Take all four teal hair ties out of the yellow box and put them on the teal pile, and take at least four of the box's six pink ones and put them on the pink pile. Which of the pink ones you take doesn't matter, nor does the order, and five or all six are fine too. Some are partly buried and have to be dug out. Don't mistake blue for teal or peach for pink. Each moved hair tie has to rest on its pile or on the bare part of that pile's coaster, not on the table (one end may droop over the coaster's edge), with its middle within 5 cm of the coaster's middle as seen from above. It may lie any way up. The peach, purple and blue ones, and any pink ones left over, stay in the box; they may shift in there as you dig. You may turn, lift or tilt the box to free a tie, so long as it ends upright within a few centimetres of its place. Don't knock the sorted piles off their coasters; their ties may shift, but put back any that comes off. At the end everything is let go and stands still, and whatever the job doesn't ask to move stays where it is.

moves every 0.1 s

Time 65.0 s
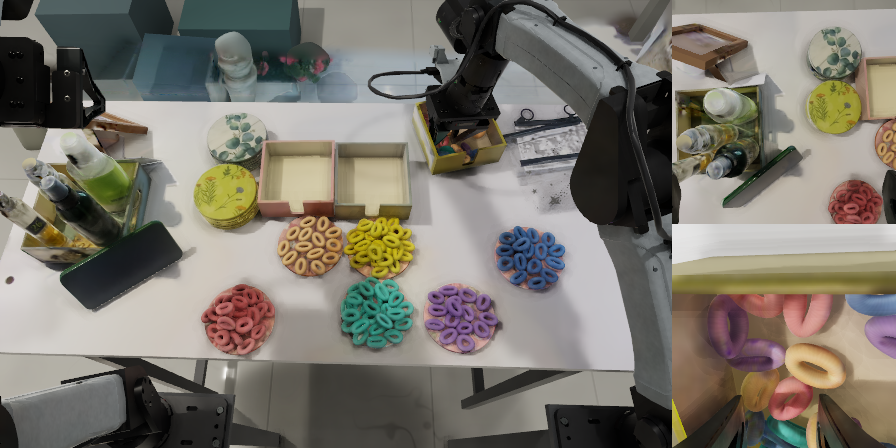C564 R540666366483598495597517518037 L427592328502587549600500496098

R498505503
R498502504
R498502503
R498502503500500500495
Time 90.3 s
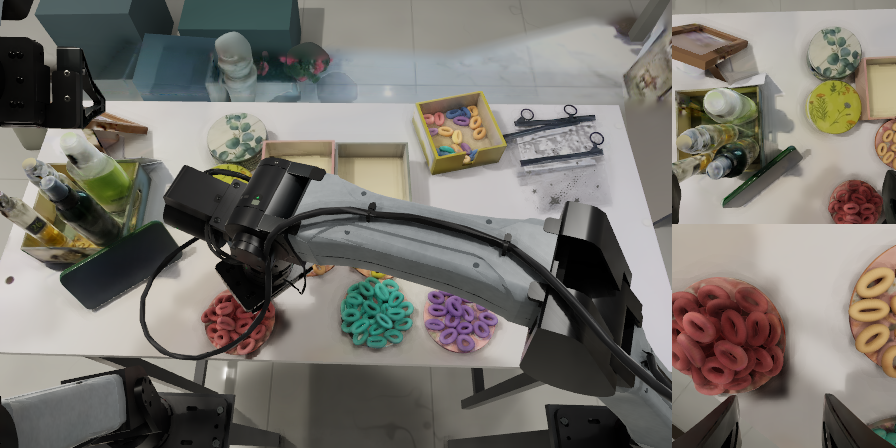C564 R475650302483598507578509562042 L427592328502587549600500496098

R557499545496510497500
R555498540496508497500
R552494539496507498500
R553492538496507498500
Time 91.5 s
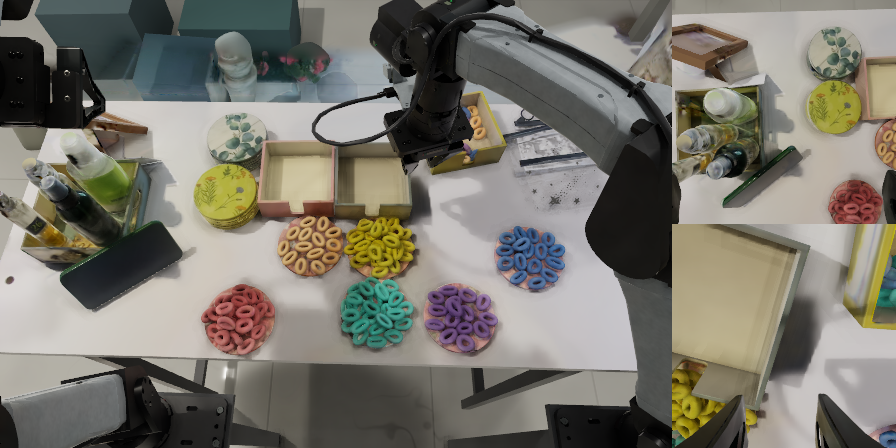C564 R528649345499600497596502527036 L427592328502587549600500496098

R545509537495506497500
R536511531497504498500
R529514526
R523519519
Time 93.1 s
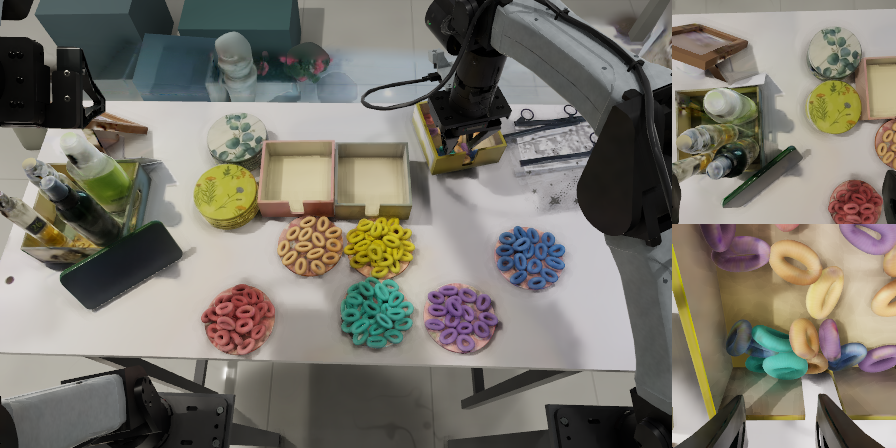C564 R544657357501600493598500522036 L427592328502587549600500496098

R499498501
R499498501
R499498501
R499498501
R499498501
R499498501
R499498501
R499498501
R499498501
R499498501
R499498501
R499498501
R499498501
R499498501
R501505503500501498500
R503511504500501497500
R504515504499502496500
R505518501498501495500
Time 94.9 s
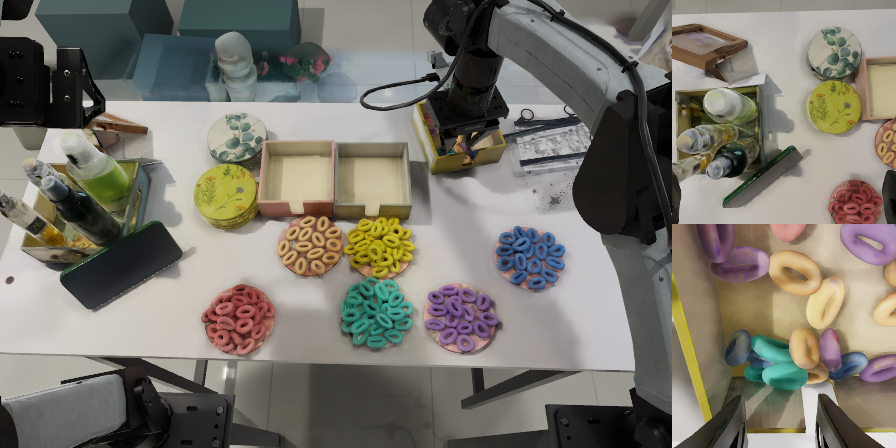C564 R544659358502600493598499522036 L427592328502587549600500496098

R504516501498501496500
R503514501499501496500
R502512501499501497500
R502512501499501497500
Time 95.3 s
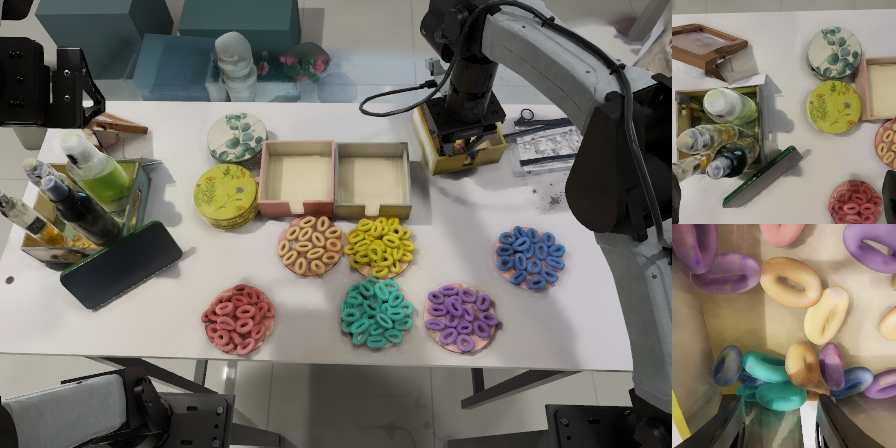C564 R544662358504600491598498522036 L427592328502587549600500496098

R502513500498501497500
R502512500498501497500
R502509500
R502506500
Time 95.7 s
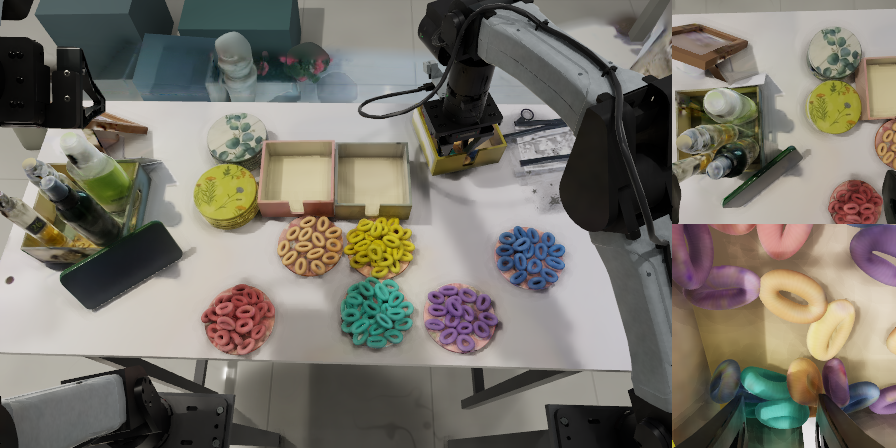C564 R544664359504599490598498522036 L427592328502587549600500496098

R502506499500501498495
R502506499500501498495
R503506497499501498494
R502505497498501498494
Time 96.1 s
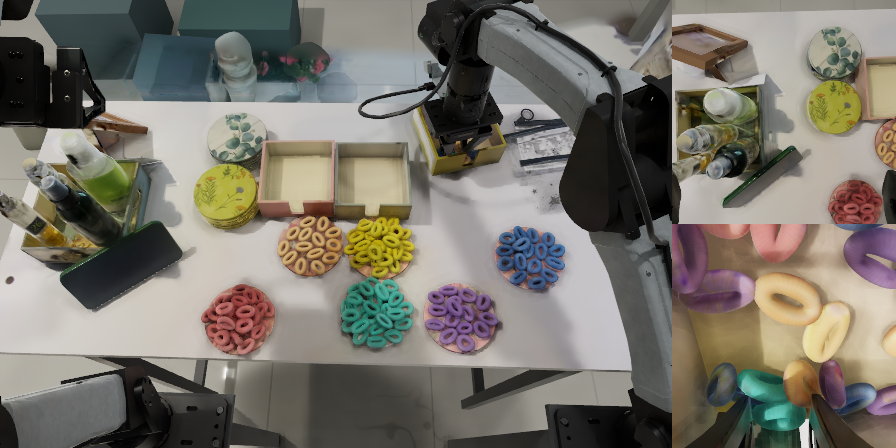C564 R544664359505599491598497521030 L427592328502587549600500496098

R502505497498501499494
R500505498499500499494
R500505497499500500494
R500504496498500500494
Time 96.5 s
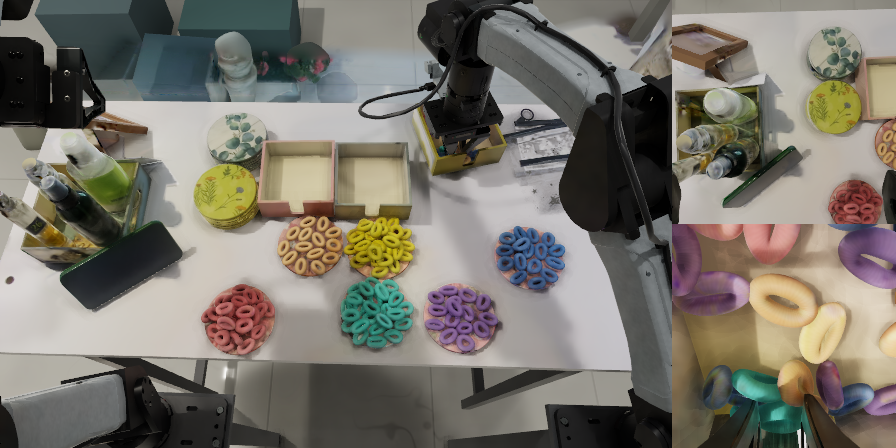C564 R545665359506599491598496521022 L427592328502587549600500496098

R500504496498500500494
R500504496498500500495
R500504496498500500495
R500504496498500500507
R500504496
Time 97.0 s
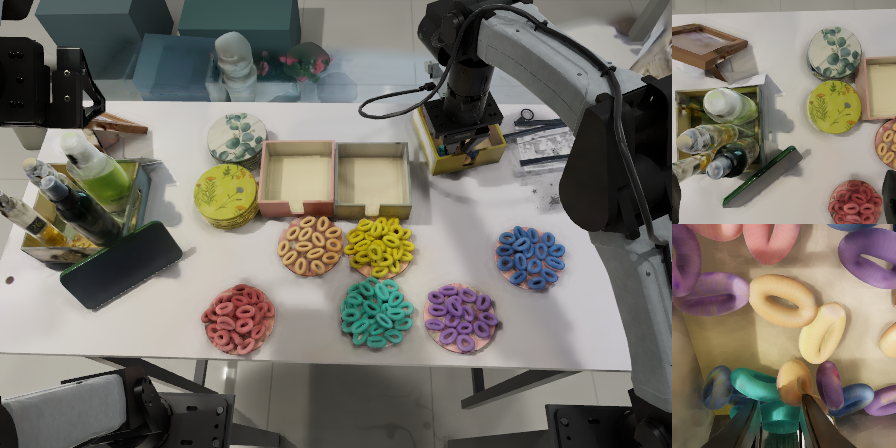C564 R545665359506599491598496520021 L427592328502587549600500496098

R500504496
R500504496
R500504497
R500504496
R500504497
R500504497
R499495498500500501500
R499486500503500501500
R498474504505500503500
R497463507507500503500
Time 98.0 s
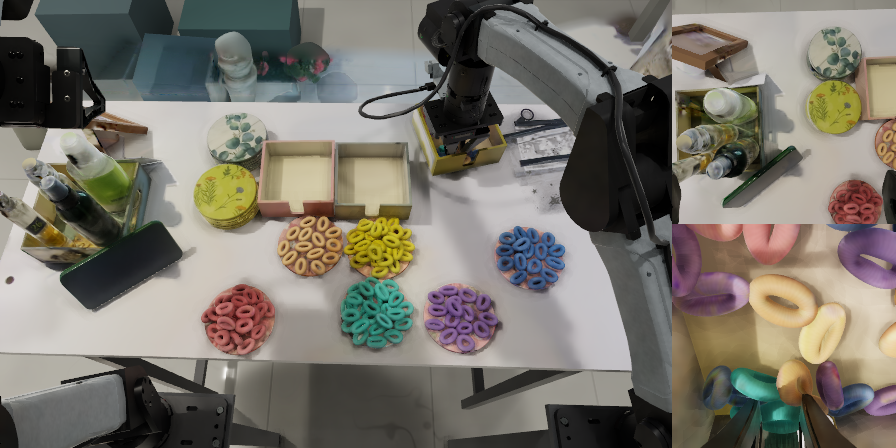C564 R545664359506599491598496520020 L427592328502587549600500496098

R495450510512498505500
R492438514516496507500
R490435509520492509507
R489439501521487510500
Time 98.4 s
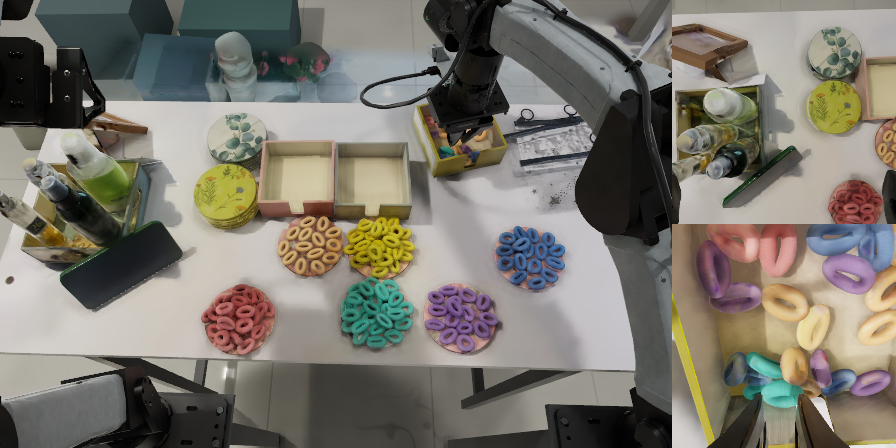C564 R544658361503600498598498521017 L427592328502587549600500496098

R493453495515488507500
R495466495509491505507
R493476499505494503500
R493478500505495503500
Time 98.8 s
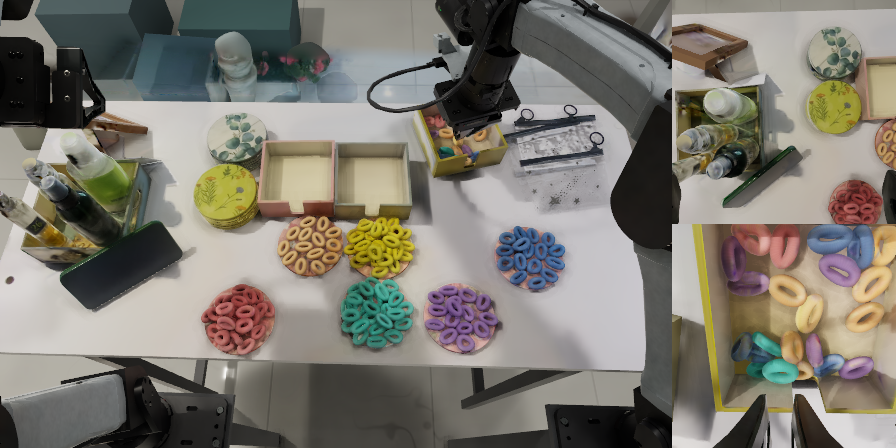C564 R544652360499600507596499527014 L427592328502587549600500496098

R492476502505496503507
R493476501505496503500
R493477503506497503500
R495479504505498503507
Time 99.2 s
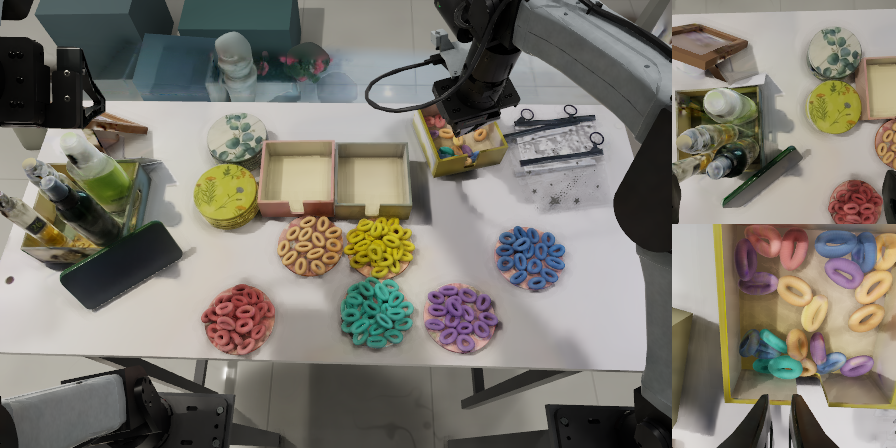C564 R543650359498600508596499529012 L427592328502587549600500496098

R497485503503499502500
R498493503
R499498502501500501507
hold
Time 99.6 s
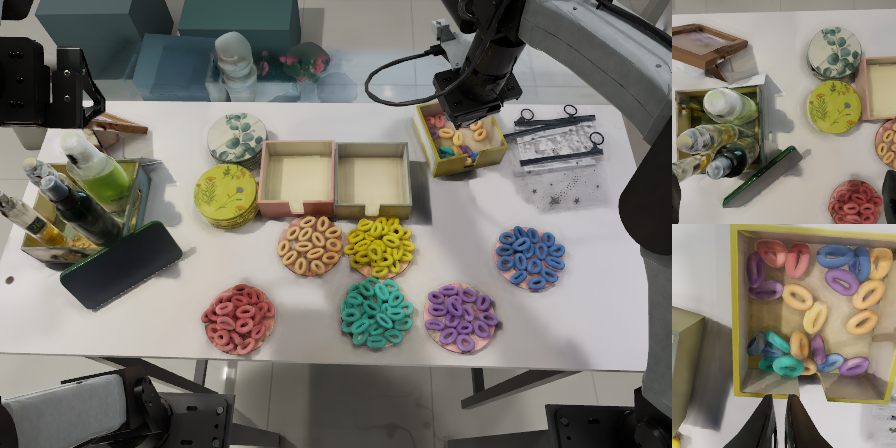C564 R543646360496599511595500530008 L427592328502587549600500496098

hold
R501500500500500500507
hold
hold
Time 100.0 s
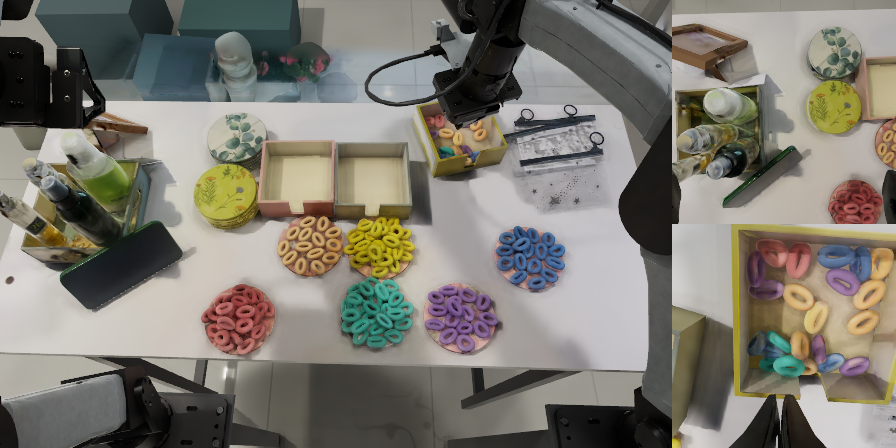C564 R542646360496599511595500530005 L427592328502587549600500496098

R501500500500500500507
hold
hold
R501500500500500500507
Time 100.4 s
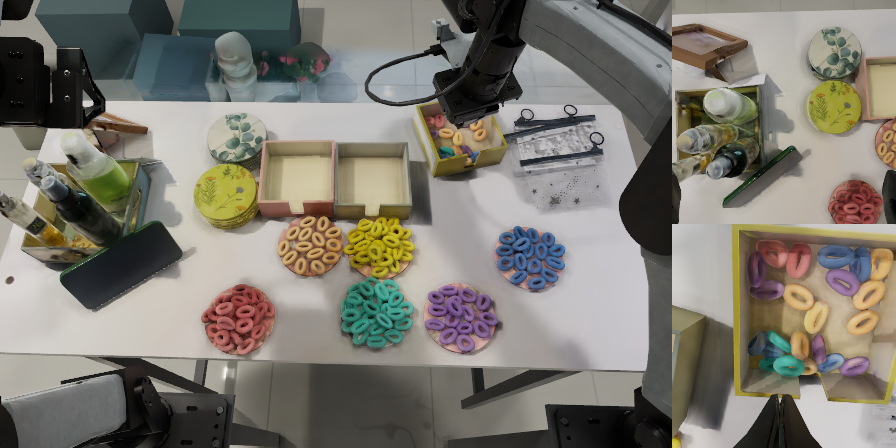C564 R542646360496599512595500531002 L427592328502587549600500496098

hold
hold
R500501499500500500507
hold
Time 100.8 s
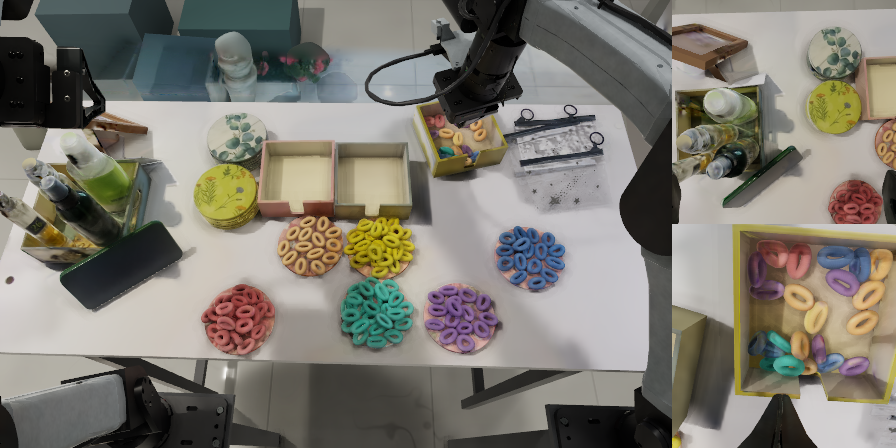C564 R542645360496599512595500531000 L427592328502587549600500496098

R508504505506502502534
R517507510513503503534
R531511513522504505517
R545513518527506505500
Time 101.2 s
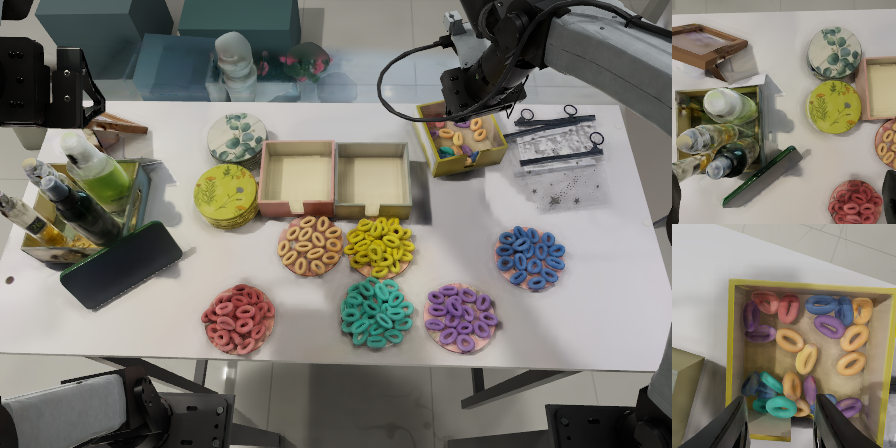C564 R545646367487592536596502529034 L427592328502587549600500496098

R546517512522507504500
R540522506516505501500
R529531502506503499500
R524535501
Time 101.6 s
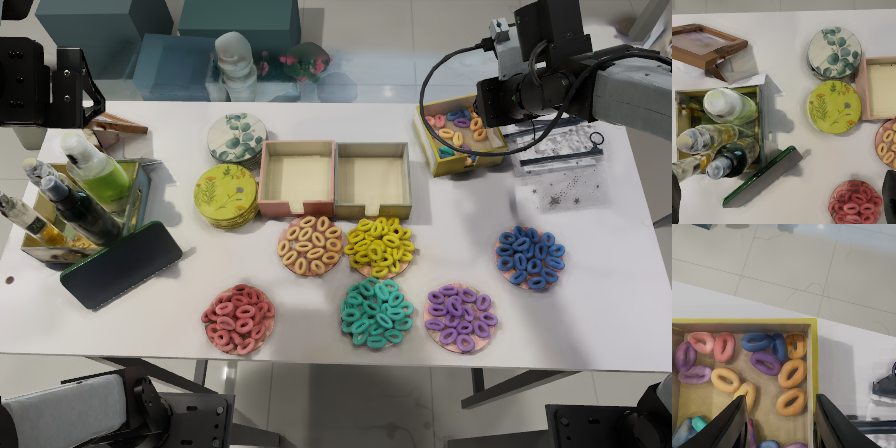C564 R556649371485582556597501524034 L427592328502587549600500496098

R517527501498501498500
R511523499497501498500
R506524495495500498500
R505523496495500499500
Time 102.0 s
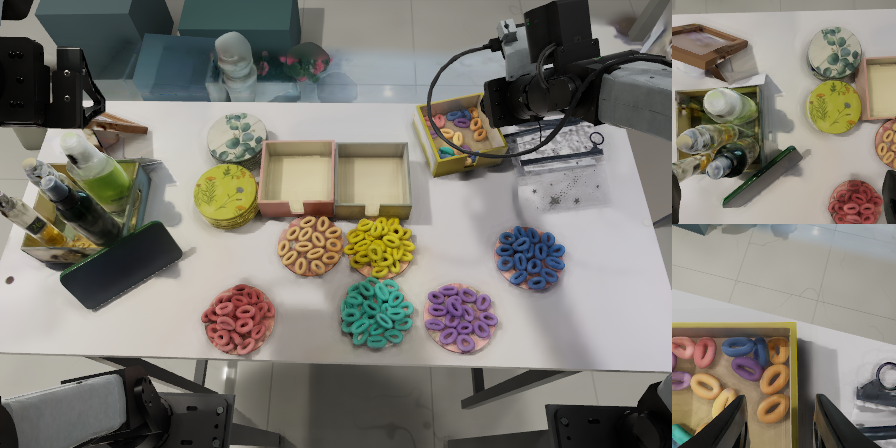C564 R558650373486580558597500524034 L427592328502587549600500496098

R505523496495501499500
R505523496495501499500
R505521496495501499500
R503514497497501499500
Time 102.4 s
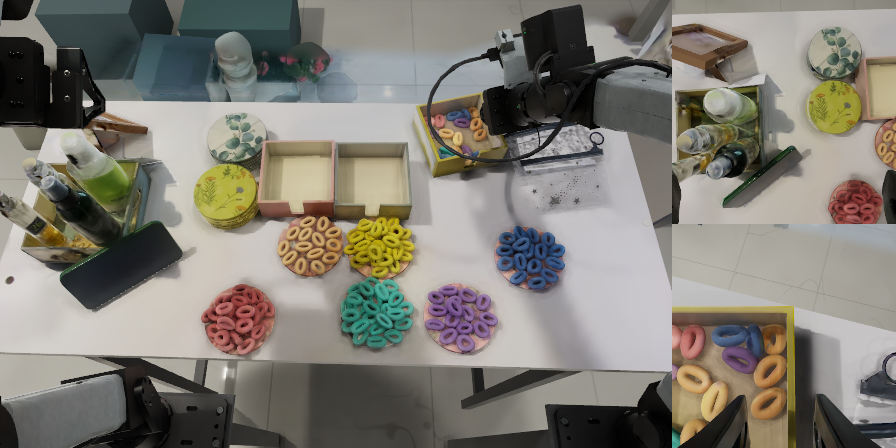C564 R559654372487583555597500524034 L427592328502587549600500496098

R502506499
hold
hold
hold
R501507503
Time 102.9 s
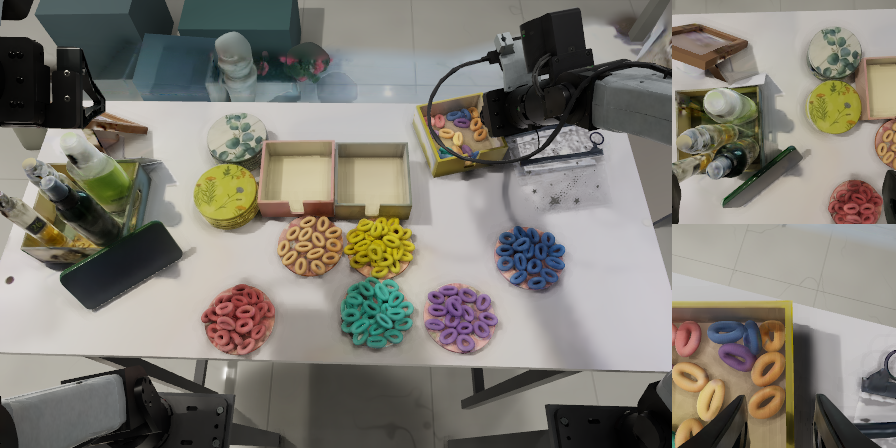C564 R559655372487583555597500524034 L427592328502587549600500496098

R502513505
R503519505
R503521504
R502514502
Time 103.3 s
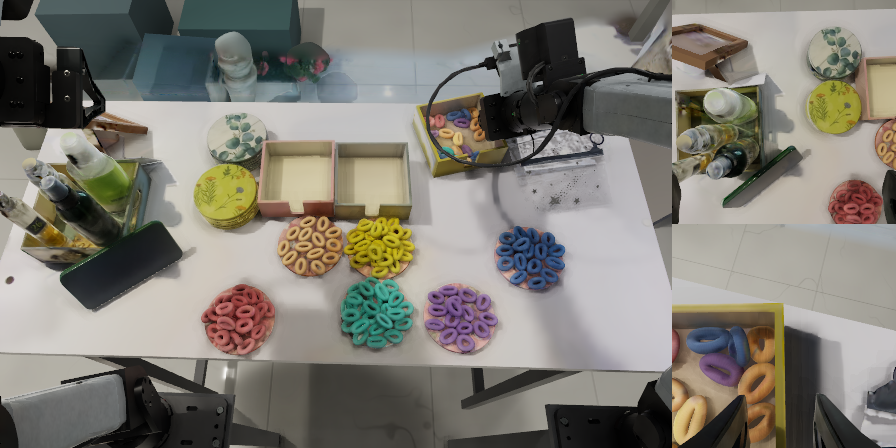C564 R560661374487583555597500523034 L427592328502587549600500496098

R501507500
R500500500500499500491
R499498501500499500491
R499499501500499500482
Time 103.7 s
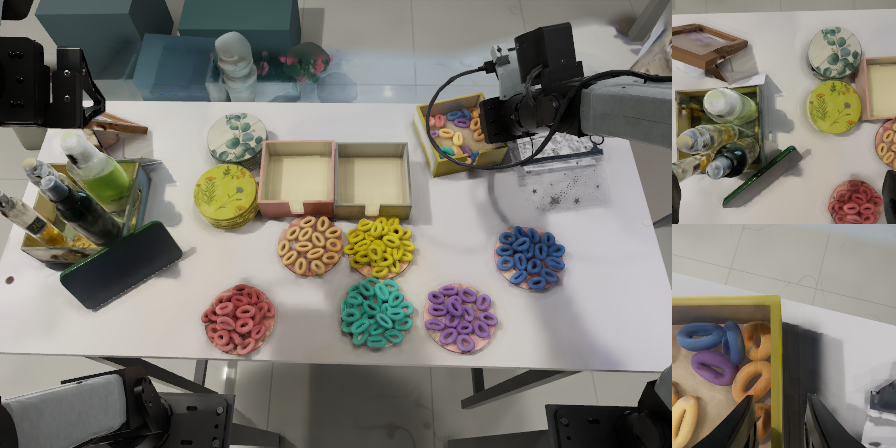C564 R560662374488583554597500523026 L427592328502587549600500496098

R499499501500499500483
R499498501500500500487
R499498501500500500491
hold
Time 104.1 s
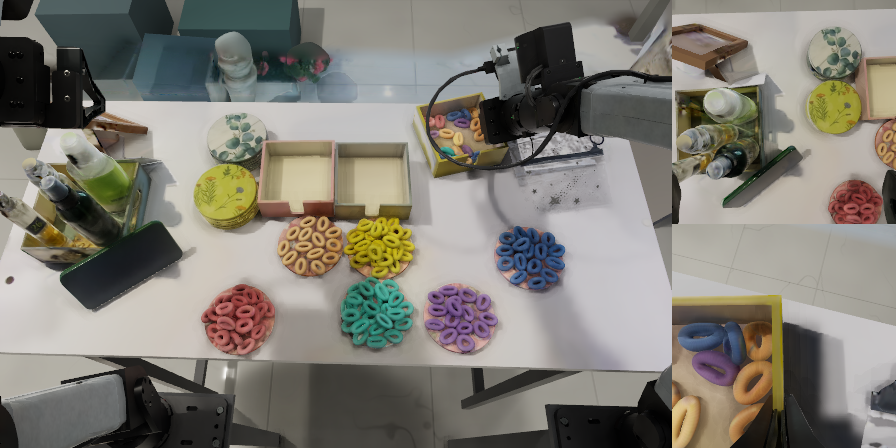C564 R560662373487583554597500523004 L427592328502587549600500496098

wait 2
R500498501
R502495502499500501498
R505491502498500501498
R506488503492500504498
R506485504487500508498
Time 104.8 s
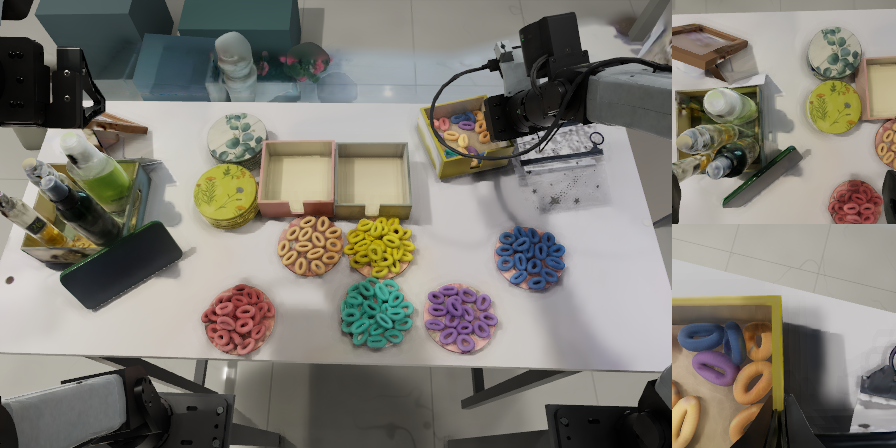C564 R562661372487588546597502523004 L427592328502587549600500496098

R503484505483500512498
R500485505481500514498
R497485504480500516498
R496486503480500517498
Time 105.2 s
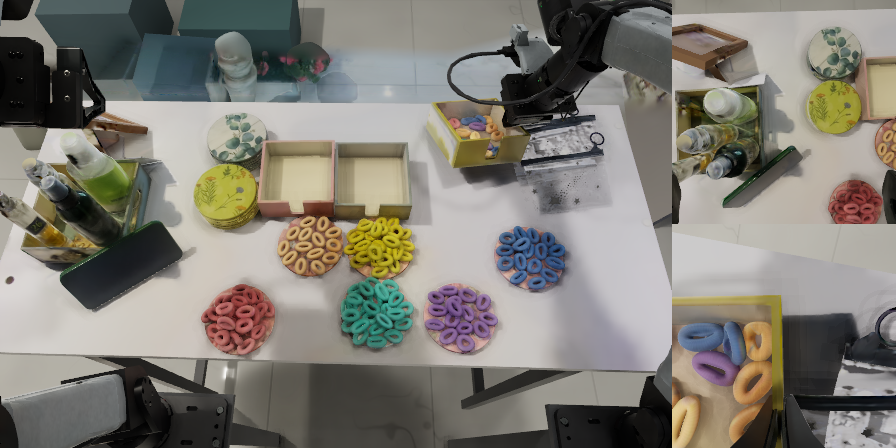C564 R566659370481596522597515518004 L427592328502587549600500496098

R495487502481500517498
R494488502483500517498
R493489502487500515498
R492490502490499514498
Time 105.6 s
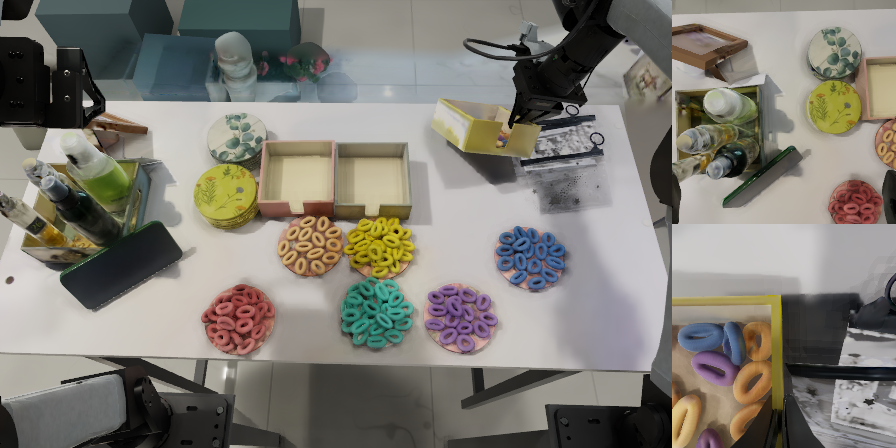C564 R567657367469595493594532508004 L427592328502587549600500496098

R492490503494499512498
R492491505497499510498
R493491505501499508498
R493492506503500506498
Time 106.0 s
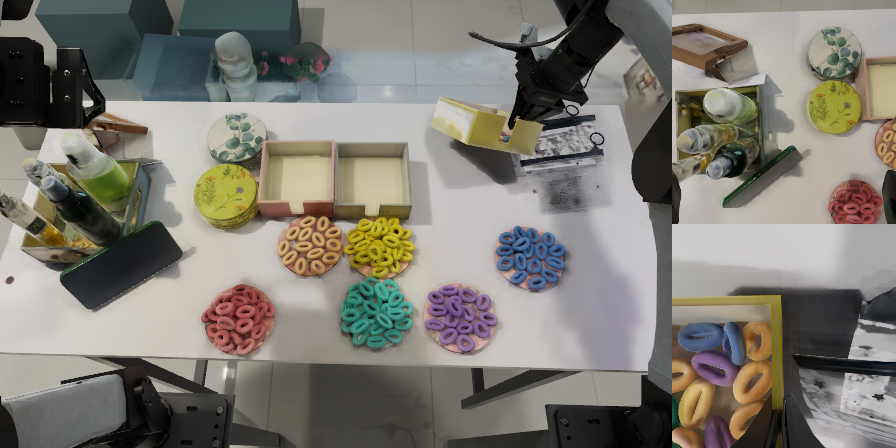C564 R567657367463592486592538506004 L427592328502587549600500496098

R494492505503500505498
R494492504503500504498
R493493508510500501498
R493494512516500498498
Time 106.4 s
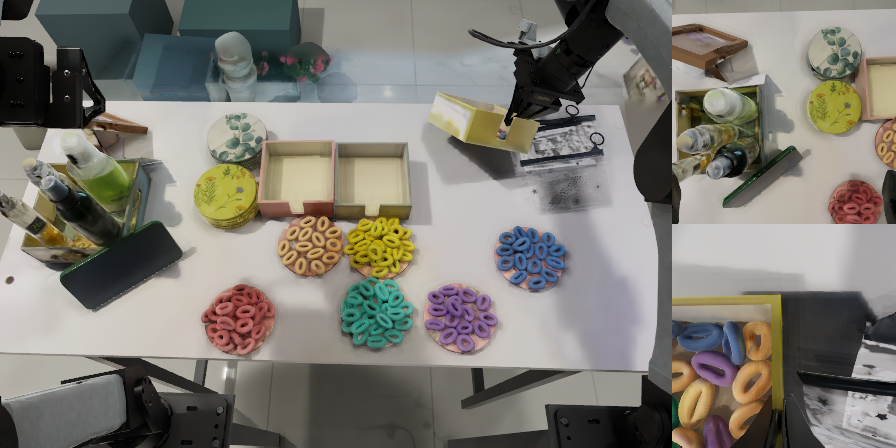C564 R566657370461592493591540509004 L427592328502587549600500496098

R493493506520500493498
R495494502521501488498
R494494499522501485498
R494495497523502484498
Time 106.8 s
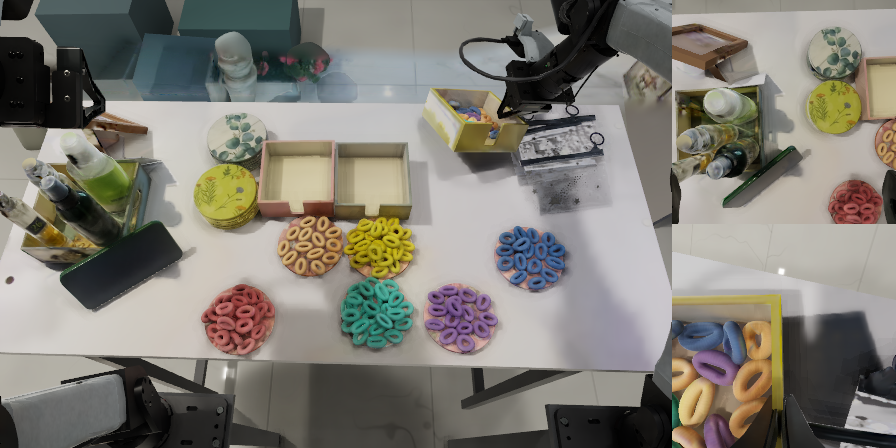C564 R564659375468593519594528520004 L427592328502587549600500496098

R497496497523503484498
R499496496523504485498
R501496494521505486498
R502496493519505487498
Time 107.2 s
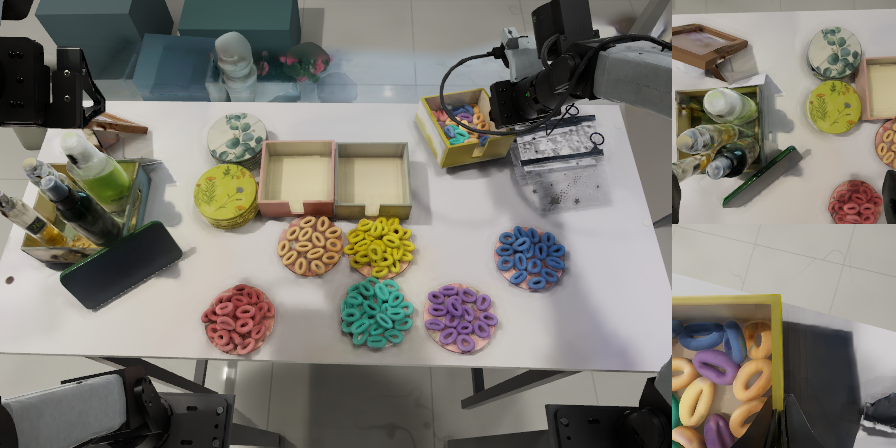C564 R561661375478587544596511526004 L427592328502587549600500496098

R502496493514505490498
R502495494510505492498
R502496494506505494498
R501498494503504496498
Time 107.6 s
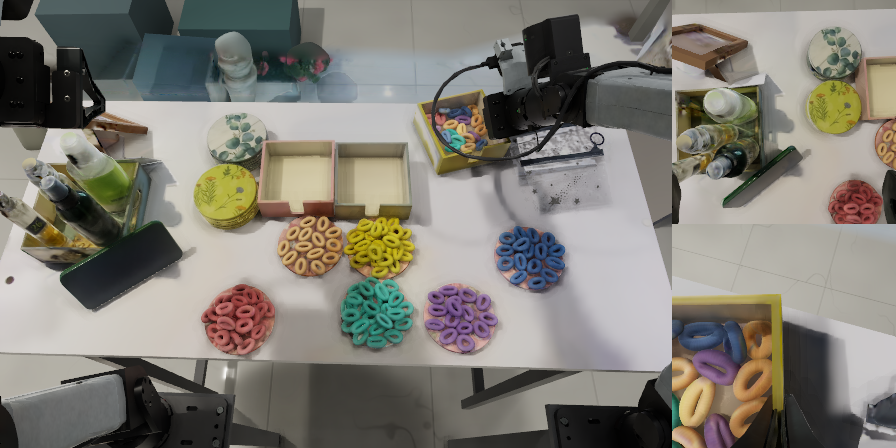C564 R561662375483584552596503526004 L427592328502587549600500496098

R500499494502504497498
R500501494502504498498
R500501494501504498498
R500501493500504498498
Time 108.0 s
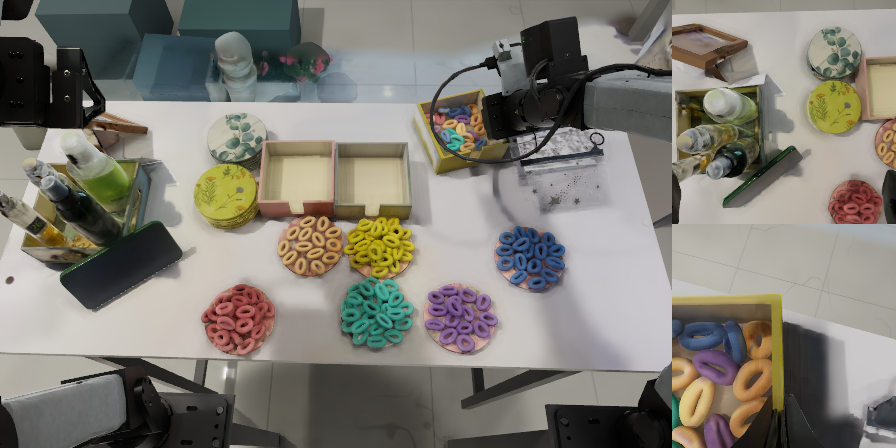C564 R561662375484583553597502526004 L427592328502587549600500496098

R500501493500504498520
R500501493500504498520
R500501493500503499513
R501501493500503498500
